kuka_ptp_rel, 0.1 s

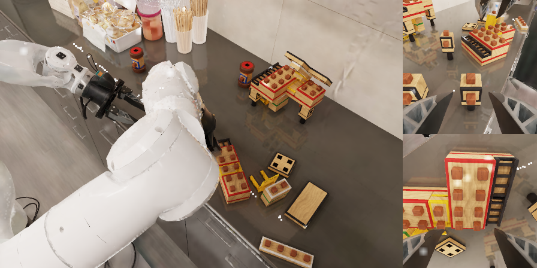R joints 31 -74 -41 -89 8 3 63, 515 -94 109, 36 -20 -91, 47 88 -1, 58. L joints 14 -8 7 -113 -68 9 -25, 431 145 96, 46 -74 -49, -85 -53 0, 43. Camera 133 -458 807, 42 46 -78, 74 -67 0

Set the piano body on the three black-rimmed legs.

R: PTP_REL {A1 -1.06, A2 -0.15, A3 -0.53, A4 0.40, A5 -0.56, A6 0.26, A7 -0.82}
L: PTP_REL {A1 0.00, A2 0.06, A3 0.01, A4 -0.02, A5 0.01, A6 0.02, A7 -0.01}
L: GRIP(44.1)
